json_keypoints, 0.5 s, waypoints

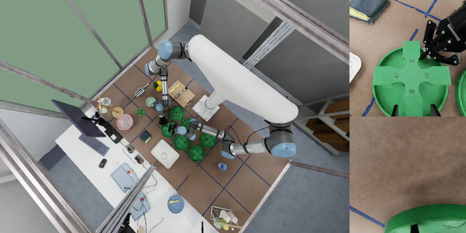R 536 -245 21, 36 50 -79, -81 58 0, 0. L 507 -121 127, 15 -27 -95, -87 -49 1, 52. Camera 554 -51 1503, -13 -12 -98, -67 74 0
{"right": {"points": [493.3, -304.9, 115.9, 544.4, -250.7, 21.3, 528.0, -239.0, 21.3]}, "left": {"points": [489.0, -88.5, 240.8, 475.0, -138.8, 126.9, 538.1, -103.3, 126.5]}}

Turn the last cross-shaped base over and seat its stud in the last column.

{"right": {"points": [509.6, -369.6, 186.9, 574.9, -344.9, 84.8, 524.0, -314.2, 77.2]}, "left": {"points": [474.3, -89.4, 338.2, 411.0, -170.5, 256.2, 498.0, -123.6, 213.4]}}
